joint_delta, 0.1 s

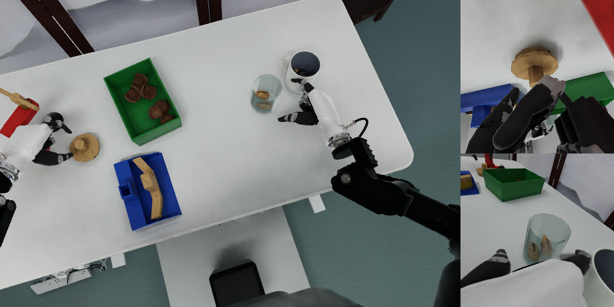R joints 22 -33 32 82 -73 -38 -10, 487 -243 82, 53 74 -42, 85 -50 19, 90, tips -18 115 191, -9 204 182, -25 143 149, -46 147 143, -68 151 138. L joints -65 39 14 -47 66 7 -19, 526 313 65, 0 -62 -78, 98 -15 12, 50, tips 44 109 189, 43 193 192, 49 130 148, 69 135 140, 89 138 129. Camera 191 -17 810, 26 -7 -96, -26 -96 0

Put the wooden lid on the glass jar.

R510516499480499504501505t500501500i500499500 L508490500508499507501499t500500500i500499500
